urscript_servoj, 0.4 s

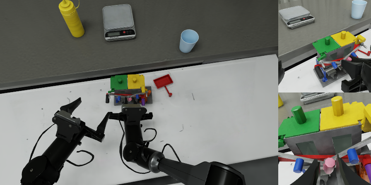R joints 56 117 -69 82 -52 -37, 406 5 123, 93 0 -36, -9 -97 -22, 19. L joints -19 72 -42 71 -17 -63, 351 123 243, 78 -51 -36, -57 -82 -6, 98. Camera 161 1 794, 38 -5 -92, -14 -99 0
servoj([0.9782, 2.0434, -1.2052, 1.4383, -0.9082, -0.6392]) # right
rq_move(207) # right
servoj([-0.3253, 1.2606, -0.7348, 1.2439, -0.2963, -1.0931]) # left
rq_move(3) # left

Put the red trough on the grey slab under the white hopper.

servoj([1.0532, 1.9388, -1.1089, 1.4873, -0.9604, -0.6498]) # right
rq_move(210) # right
servoj([-0.2551, 1.1773, -0.6593, 1.4282, -0.4309, -1.2808]) # left
rq_move(2) # left
